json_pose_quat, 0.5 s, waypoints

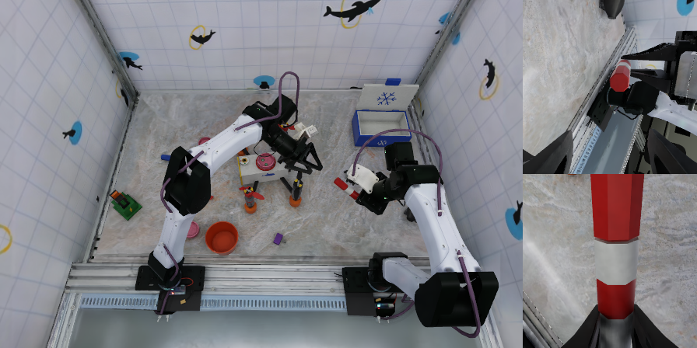R 199 -251 146, 23 29 -93, 83 -56 3, 20. L 269 -113 201, -41 -77 -49, -28 -41 87, 51. Camera -172 14 950, 49 2 -87, 1 -100 -2
{"right": {"position": [0.199, -0.251, 0.146], "rotation": [0.075, -0.867, -0.462, -0.172], "gripper": 0.020}, "left": {"position": [0.269, -0.113, 0.201], "rotation": [0.492, 0.832, -0.234, -0.108], "gripper": 0.051}}

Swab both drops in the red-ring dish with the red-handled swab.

{"right": {"position": [0.199, -0.245, 0.152], "rotation": [0.108, -0.844, -0.492, -0.182], "gripper": 0.000}, "left": {"position": [0.263, -0.131, 0.199], "rotation": [0.515, 0.820, -0.210, -0.139], "gripper": 0.050}}
